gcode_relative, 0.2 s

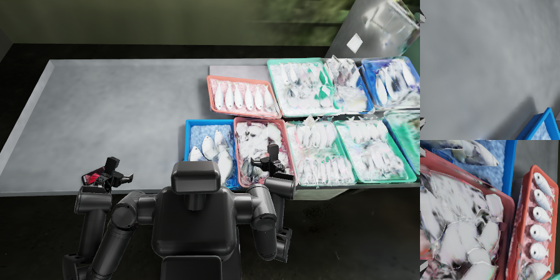R 356 -328 169, 77 23 -59, 27 -96 -2, 107. L 264 391 171, 69 -16 -71, -36 -92 -14, 100. Camera -181 -36 1248, 51 -2 -86, 0 -100 2

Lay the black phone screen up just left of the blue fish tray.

T2 G91 G1 X3.9 Y26.3 Z-5.2 A3.7 B4.5 C-2.9 S99.7
